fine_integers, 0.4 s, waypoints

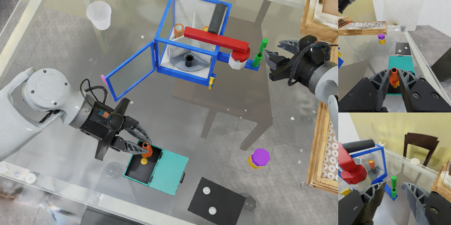R 595 -163 137, 61 61 -51, 71 -71 0, 40. L 280 67 90, -6 -82 -57, -100 7 1, 14. Camera 123 -42 834, 32 10 -94, 30 -95 0
59474,-16266,13729,-22538,-9347,-12862,4013,28023,6689,9041,15775,-16850,8147,1377

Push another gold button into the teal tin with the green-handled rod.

59468,-16257,13702,-22551,-9328,-12879,4018,25265,-8127,13465,12233,-17356,8124,0
